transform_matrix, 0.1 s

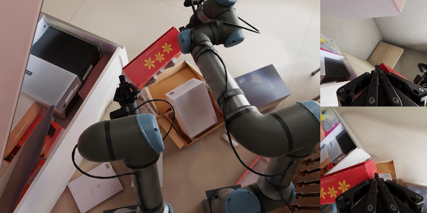R 721 -168 622, 24 33 -91, 31 -92 -25, 0. L 561 127 623, 97 10 21, -4 -83 56, 0. Camera 52 63 1579, 35 -7 -93, -18 -98 0
right matrix: 0.919 0.309 0.244 0.721 0.221 -0.918 0.329 -0.168 0.325 -0.248 -0.912 0.622; gripper: 0.000
left matrix: -0.233 -0.036 0.972 0.561 0.552 -0.828 0.102 0.127 0.801 0.560 0.213 0.623; gripper: 0.000

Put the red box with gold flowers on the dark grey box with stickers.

right matrix: 0.925 0.294 0.240 0.714 0.206 -0.920 0.333 -0.178 0.319 -0.259 -0.912 0.619
left matrix: -0.208 -0.059 0.976 0.560 0.553 -0.831 0.068 0.111 0.807 0.554 0.205 0.617
